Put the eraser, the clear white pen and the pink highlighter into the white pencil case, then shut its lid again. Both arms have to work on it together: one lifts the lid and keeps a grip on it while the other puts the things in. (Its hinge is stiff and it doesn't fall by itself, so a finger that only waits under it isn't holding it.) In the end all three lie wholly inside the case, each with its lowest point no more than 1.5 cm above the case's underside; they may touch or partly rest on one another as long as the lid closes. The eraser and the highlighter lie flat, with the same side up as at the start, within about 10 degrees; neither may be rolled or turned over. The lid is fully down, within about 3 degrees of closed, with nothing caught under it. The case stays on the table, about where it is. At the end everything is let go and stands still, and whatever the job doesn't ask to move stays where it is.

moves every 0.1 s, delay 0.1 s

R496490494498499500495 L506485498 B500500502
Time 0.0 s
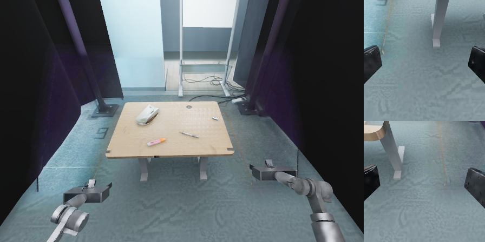C539 R609698395500566575600499501094e613659258 L395714379500567574600500500094e390662241 E500539

R490482486496498500495 L512475492
R487473480494498500491 L517464491
R485468476492498500492 L519459489497500500500
R483465476493497500490 L520454490
R483467476492497500491 L520456490
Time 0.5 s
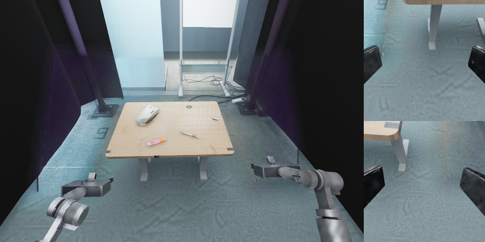C539 R604685386498573568600498505081e613658260 L403695376500568573600499500094e394662243 E500539

R484466476492497500489 L520454491498501500500
R484466476493497500491 L520457493497499502500
R490480485496499500500 L512475494498500501500
R491479487496499500492 L513475495499500501500e437471519
R493485488496499500492 L507481492499500500500e421467515
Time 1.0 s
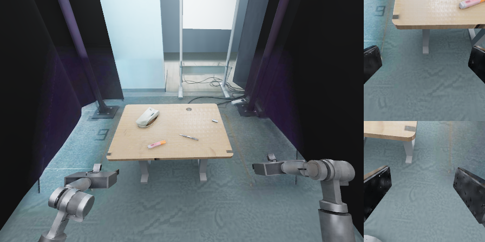C540 R597674372494581559599499511063e613656264 L415678368499570572600498503094e394656250 E500539

R490479486495498500500 L491482485497500505500
R493484489496499500500 L504479493498501500500e344380628
R493486492498499500495 L489479489498500505500e391387603
R492485487496499499495 L479479489498497508500e452420555
R494488492 L491482498499500505500
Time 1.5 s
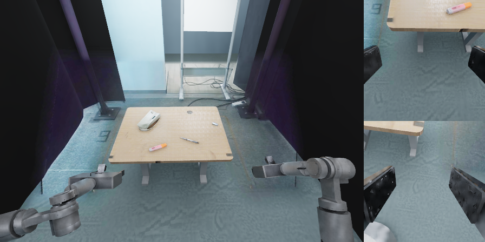C539 R592671369493583555599499514058e610654267 L418672368501570572600498501094e347633281 E500539

R498497498 L501495498
L500502498
R500501498 L499502499
L499502499
R499502499 L499502499
L499503498
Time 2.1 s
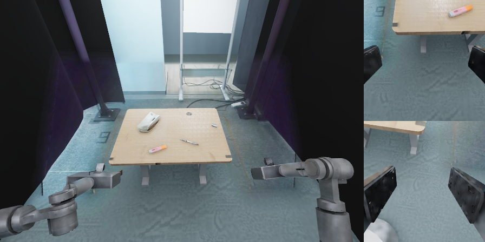C539 R589673369493584554599499515057e609655268 L417673368501570571600498500094e345630284 E500539

hold
hold
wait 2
B505502500
B509504500
B514506500
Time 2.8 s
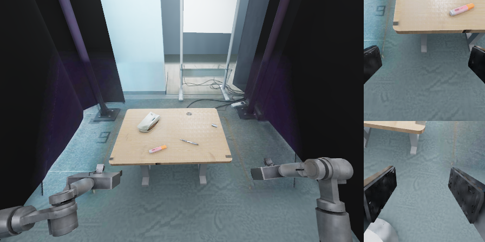C539 R589673370493584553599499515057e609655269 L417674368500570571600499501094e344630285 E500539

B516508500
B517509500
B517509500
B517509500
B518509500
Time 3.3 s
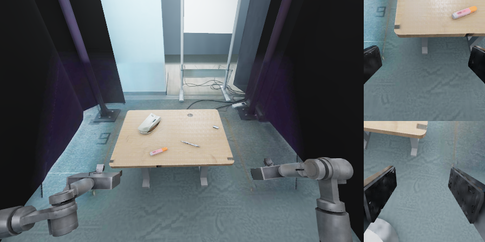C540 R587677371493584553599499514057e607658270 L415677370501570571600499500094e342634287 E500539

B517509500
B517509500
B517509500
B517509500
B518509500
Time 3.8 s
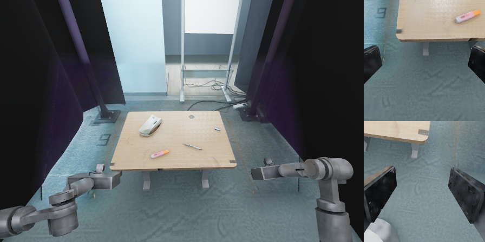C539 R589676367494584553599499513057e607657266 L417676369502570571600499499094e343632287 E500539

B518510500
B518510500
B517510500
B517509500
B517509500
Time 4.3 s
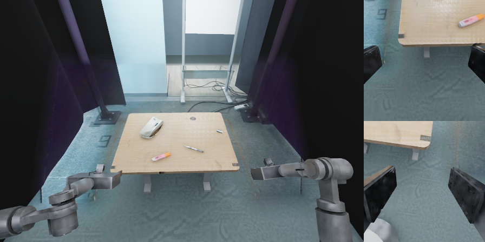C539 R593673369493584553599499514057e613655268 L421674368501570571600499500094e349630284 E500539

B517509500
B517509500
B517509500
B517509500
B517509500
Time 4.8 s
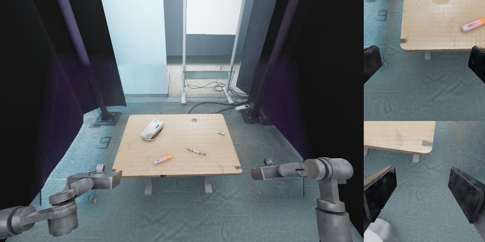C540 R588675365493584553599499514057e608656264 L416675364500570571600499500094e344631281 E500539

B518509500
B518509500
B518509500
B517509500
B517509500
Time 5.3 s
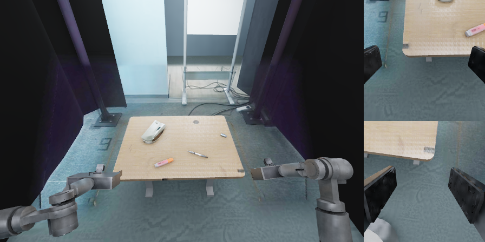C539 R591672369494584553599499513057e609653267 L418672370501570571600499499094e345628288 E500539

B517509500
B517509500
B517509500
B517509500
B517509500
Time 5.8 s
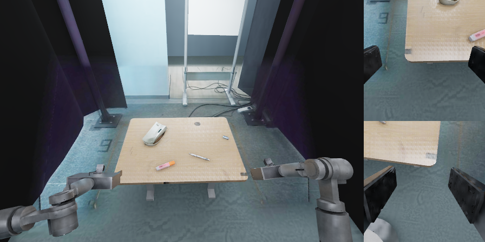C540 R590675369494584553599499514057e609656267 L418675368501570571600499500094e345631285 E500539

B517509500
B517509500
B517509500
B518509500
B518509500
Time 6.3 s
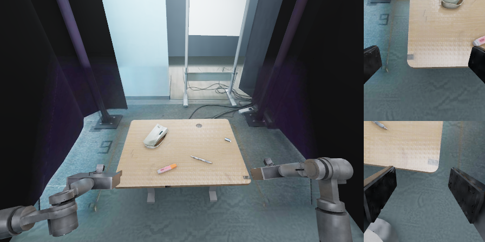C539 R591675368493584553599499515057e611656267 L418675367500570571600499501094e346631283 E500539

B518509500
B517510500
B517510500
B517509500
B517509500
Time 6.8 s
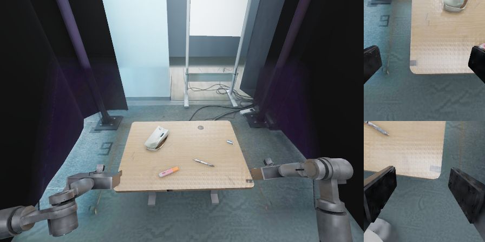C539 R591674368494584553599499513057e609656266 L418675368501570571600499499094e345631285 E500539

B517509500
B517509500
B517509500
B517509500
B517509500
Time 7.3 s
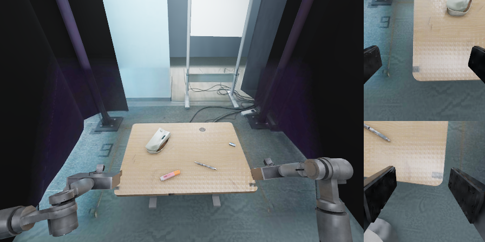C539 R589674369494584553599499513057e608655268 L417674370501570571600499499094e344630287 E500539

B517509500
B518509500
B518509500
B518509500
B517509500
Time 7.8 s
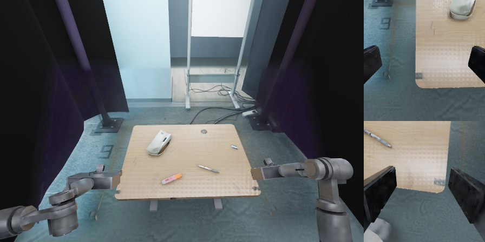C540 R589677366493584553599499515057e609658265 L416677363500570571600499501094e345634279 E500539

B517509500
B517509500
B517509500
B517509500
B517510500
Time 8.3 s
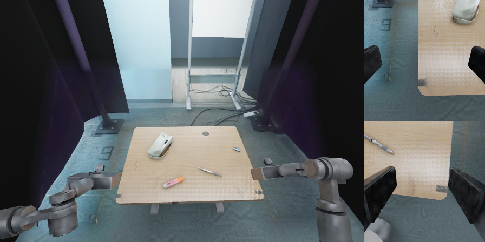C539 R589676367493584553599499515057e609657266 L417676365500570571600499501094e345632281 E500539

B517509500
B517509500
B518509500
B518509500
B518509500
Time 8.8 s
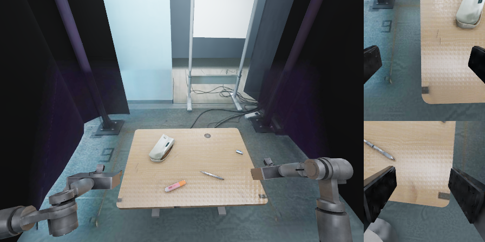C540 R589675368493584553599499514057e608656266 L416675367501570571600499500094e344631284 E500539

B517509500
B517509500
B517509500
B517510500
B517510500
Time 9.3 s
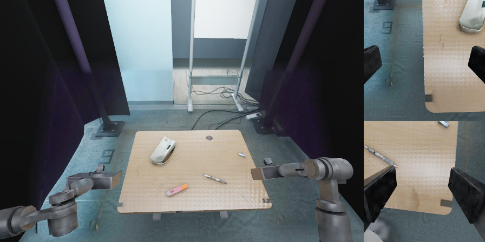C540 R590675369493584553599499515057e610656268 L418675367500570571600499501094e346632282 E500539

B517510500
B517509500
B517509500
B517509500
B518509500
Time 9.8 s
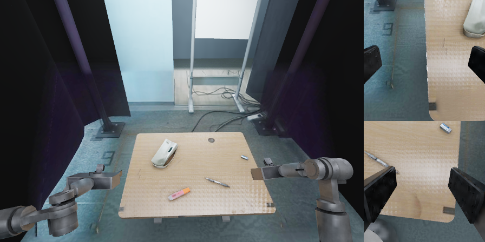C539 R588678372494584553599499513057e607659270 L415678372501570571600499499094e342635289 E500539

B518509500
B518509500
B517509500
B517509500
B517509500
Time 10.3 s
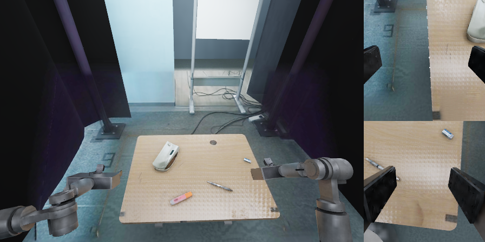C539 R589673370493584553599499515057e609655269 L417674369500570571600499501094e344630285 E500539

B517509500
B517509500
B517509500
B517509500
B517509500
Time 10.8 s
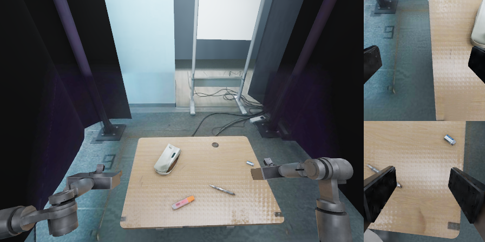C539 R589675371493584553599499514057e608656269 L417675369501570571600499500094e344631286 E500539

B517509500
B518509500
B518509500
B518509500
B517509500
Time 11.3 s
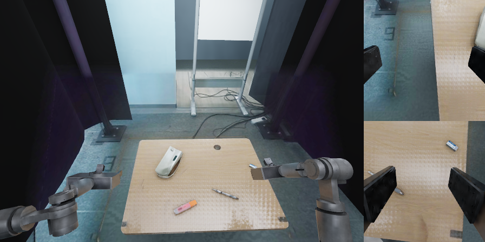C539 R589673369493584553599499515057e609654267 L417673367500570571600499501094e345630283 E500539

B517509500
B517509500
B517509500
B517509500
B517509500
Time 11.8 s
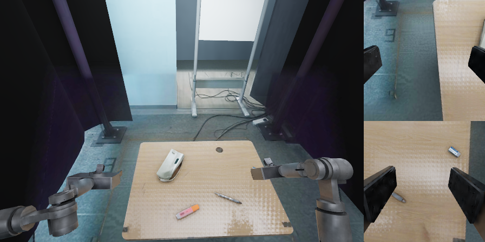C539 R589675369493584553599499514057e608657268 L417676368501570571600499500094e344632285 E500539

B517509500
B517510500
B518510500
B518510500
B518509500
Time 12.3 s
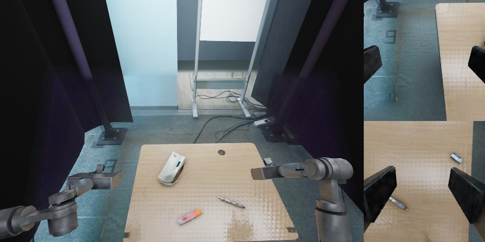C539 R591674374493584553599499514057e610655272 L419674373501570571600499500094e346631289 E500539

B517509500
B517509500
B517509500
B517509500
B517509500
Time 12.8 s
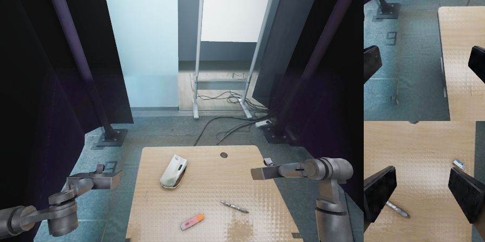C539 R589671370493584553599499515057e609653269 L417671369500570571600499501094e344628285 E500539

B517509500
B517509500
B517509500
B517509500
B517509500
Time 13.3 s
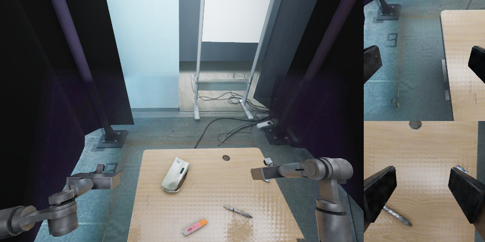C539 R589673368494584553599499513057e607654267 L416673369501570571600499499094e343629287 E500539

B518509500
B518509500
B518509500
B517509500
B517509500
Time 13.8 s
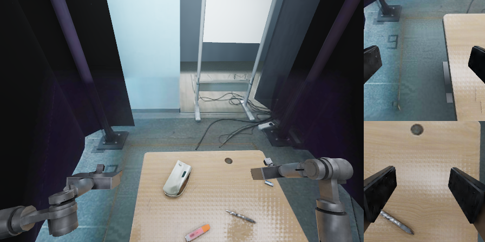C539 R588674368493584553599499514057e607655266 L415674368501570571600499500094e343630284 E500539

B517509500
B517509500
B517509500
B517509500
B517509500
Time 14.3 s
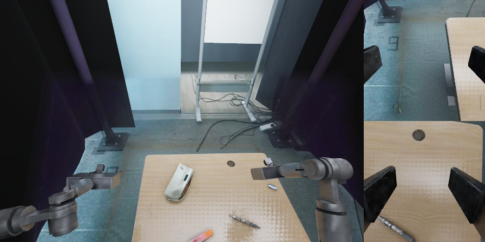C540 R594678366493584553599499515057e614659265 L422678364500570571600499501094e350635280 E500539

B517509500
B518510500
B518510500
B518510500
B517509500
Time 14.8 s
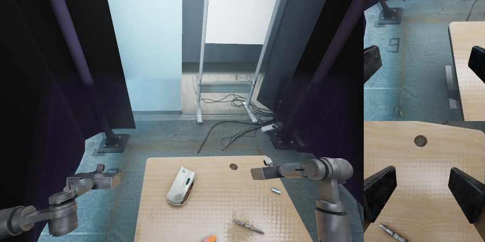C540 R586678368493584553599499515057e606659266 L413678366500570571600499501094e341634282 E500539

B517509500
B517509500
B517509500
B517509500
B517509500
